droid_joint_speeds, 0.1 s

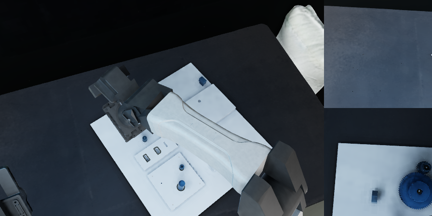R joints 27 124 110 -52 4 9, 430 -33 90, 41 14 -90, 31 -95 -1, 31. L joints 0 71 69 -41 0 -1, 330 251 208, 73 0 -69, 1 -100 1, 74. Camera 148 7 755, 42 -18 -89, -37 -93 1

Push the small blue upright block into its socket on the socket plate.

[0.08, -0.11, -0.20, 0.23, 0.13, 0.21, 0.59, 0.00, 0.00, 0.00, 0.00, 0.00, 0.00, 0.00]
